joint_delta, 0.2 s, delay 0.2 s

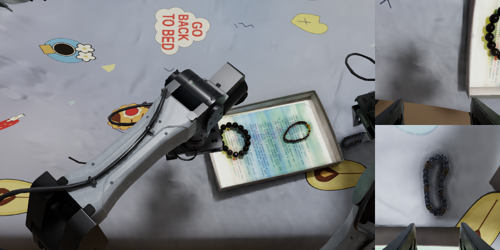R joints -27 117 101 -74 0 46, 348 -408 101, -1 1 -100, -96 -29 1, 39. L joints -43 109 104 -83 -6 -54, 279 -6 172, 11 5 -99, 18 -98 -3, 60. Camera -1 2 873, 43 -1 -91, 0 -100 0

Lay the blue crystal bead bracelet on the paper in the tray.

R500500500500500500501 L499485497503486506501
